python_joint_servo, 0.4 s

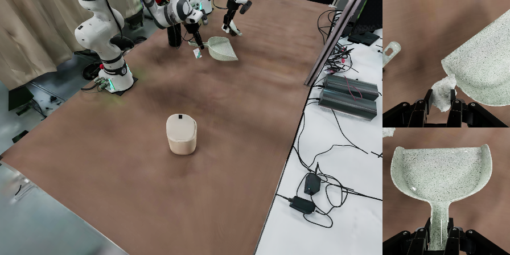R joints -2 7 48 -146 -63 168 68, 326 -116 129, 37 24 -90, 61 -79 4, 28. L joints -20 18 -28 -114 -2 126 -44, 390 95 168, -15 -7 -99, 0 -100 7, 33. Camera 855 -1144 851, -31 51 -80, 87 50 -1
right.servo_j([-0.036, 0.118, 0.845, -2.542, -1.095, 2.936, 1.181])
right.gripper.move(0.028)
left.servo_j([-0.341, 0.308, -0.484, -1.996, -0.031, 2.199, -0.774])
left.gripper.move(0.033)

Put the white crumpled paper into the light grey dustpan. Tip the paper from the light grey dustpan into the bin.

right.servo_j([-0.023, 0.213, 0.829, -2.485, -1.152, 2.962, 1.137])
right.gripper.move(0.000)
left.servo_j([-0.463, 0.567, -0.436, -1.610, 0.005, 2.072, -1.037])
left.gripper.move(0.000)
